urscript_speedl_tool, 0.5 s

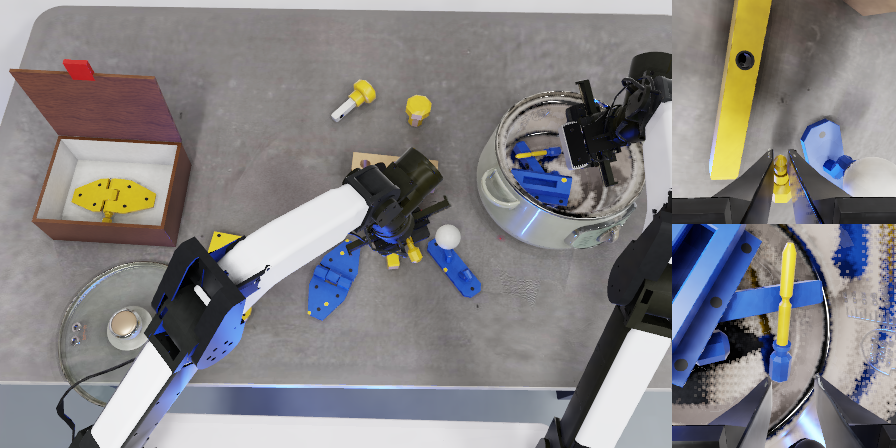R 391 786 504, -22 91 35, -25 -40 88, 25. L 123 830 347, 32 94 13, 89 -35 30, 9. Camera 882, 1 91 41, 100 -1 0

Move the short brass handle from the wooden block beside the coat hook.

speedl(in_tool([0.000, 0.000, 0.000, 0.00, 0.00, 0.00]), a=5) # right
rq_move(179) # right
speedl(in_tool([-0.084, -0.048, 0.001, 0.18, -0.46, -0.49]), a=5) # left
rq_move(255) # left
